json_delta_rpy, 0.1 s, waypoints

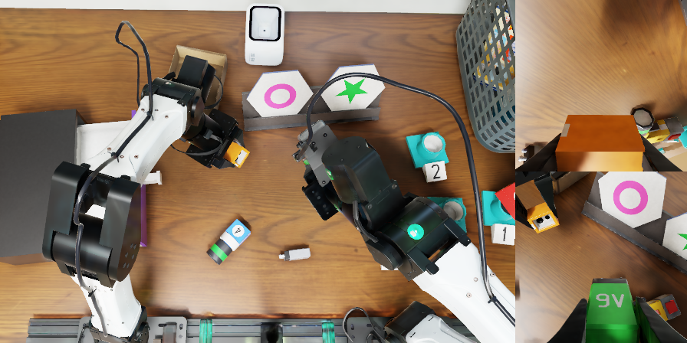R 268 -76 238, 64 27 -72, 57 -80 20, 27. L 343 63 95, -5 -51 -86, 81 -52 26, 38. Camera 26 34 900, 33 -2 -94, 0 -100 2

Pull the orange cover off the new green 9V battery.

{"right": {"position": {"x": -19.5, "y": -58.8, "z": -19.3}, "rotation": {"roll": 4.4, "pitch": 13.1, "yaw": -4.8}, "grip": 0.00}, "left": {"position": {"x": -7.9, "y": -14.4, "z": -9.3}, "rotation": {"roll": 12.5, "pitch": -1.0, "yaw": 9.6}, "grip": 0.00}}
